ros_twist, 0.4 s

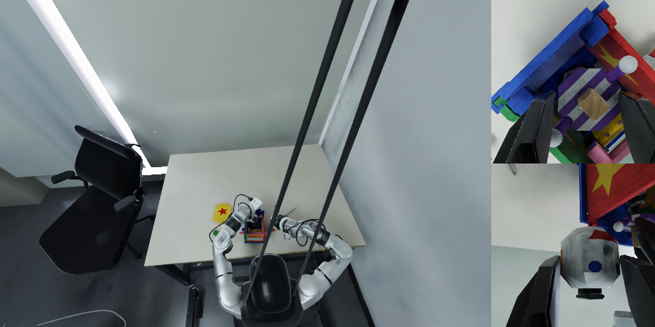R 332 -90 177, 63 32 -71, -44 90 0, 36. L 376 7 122, 28 -35 -90, -75 -66 3, 41. Camera -77 75 1094, 65 -4 -76, -9 -100 -2

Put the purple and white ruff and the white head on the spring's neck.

right_twist: {linear: {x: 0.000, y: 0.000, z: 0.000}, angular: {x: 0.00, y: 0.00, z: 0.00}}
right_gripper: {position: 0.021}
left_twist: {linear: {x: -0.013, y: 0.016, z: 0.038}, angular: {x: 0.00, y: 0.00, z: 0.00}}
left_gripper: {position: 0.056}
